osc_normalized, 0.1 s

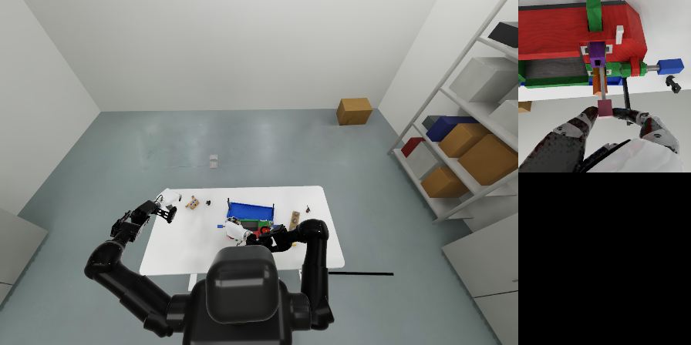R 401 55 135, 68 2 -73, 4 100 6, 13, tips -1 129 191, -1 165 211, -15 121 160, -37 126 155, -59 132 151. L 512 374 185, 19 -9 -98, 89 -41 21, 31, tips 6 103 200, 7 168 213, 18 115 159, 40 119 155, 62 123 151. Camera -51 -45 1141, 63 -3 -77, -3 -100 2

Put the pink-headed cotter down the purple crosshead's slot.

[0.005, 0.001, -0.002, 0.009, 0.085, -0.003, 1.00, 0.000, 0.000, 0.000, 0.000, 0.000, 0.000, 0.000, 0.000, 0.000, 0.000, 0.000, 0.000, 0.000, 0.000, 0.000, 0.000, 0.000, 0.000, 0.000, 0.000, 0.000, 0.30, 0.000, 0.000, 0.000, 0.000, 0.000, 0.000, 0.000, 0.000, 0.000, 0.000, 0.000, 0.000, 0.000, 0.000, 0.000]
